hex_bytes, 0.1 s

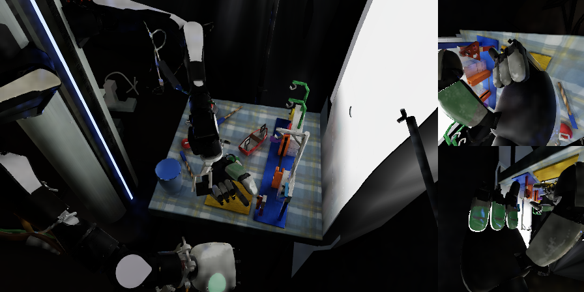R -31 689 207, -3 66 75, -98 -15 9, 66, tips 47 123 71, 58 36 85, 27 85 -4, 45 78 -12, 57 81 -32. L 82 720 373, 94 19 -29, -19 98 3, 55, tips 35 -114 75, 40 -36 83, 18 -76 6, 34 -76 -8, 48 -75 -21. Camera 815, 0 79 61, 100 0 0

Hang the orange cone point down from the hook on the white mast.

8008008008008008004118008008008008008008008008008008008008008008007D97E57CF86E8AC85B5BB800800800800800800800800800800800800800800800
